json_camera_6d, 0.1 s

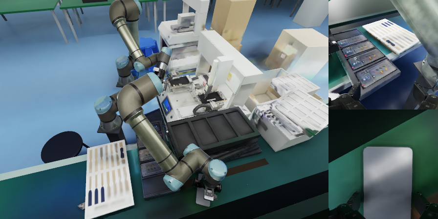R 222 445 882, 0 66 75, -97 -17 16, 86. L -76 -104 1073, -30 95 -2, -93 -29 24, 87. Camera 963, 0 -66 -75
{"right": {"position": [0.222, 0.445, 0.882], "rotation": [-0.234, 0.733, -0.639, -0.972, -0.174, 0.156], "gripper": 0.086}, "left": {"position": [-0.076, -0.104, 1.073], "rotation": [-0.225, -0.095, -0.970, -0.926, -0.288, 0.244], "gripper": 0.087}}

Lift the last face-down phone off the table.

{"right": {"position": [0.222, 0.445, 0.882], "rotation": [-0.234, 0.733, -0.639, -0.972, -0.175, 0.155], "gripper": 0.045}, "left": {"position": [-0.076, -0.104, 1.074], "rotation": [-0.224, -0.095, -0.970, -0.926, -0.289, 0.242], "gripper": 0.088}}
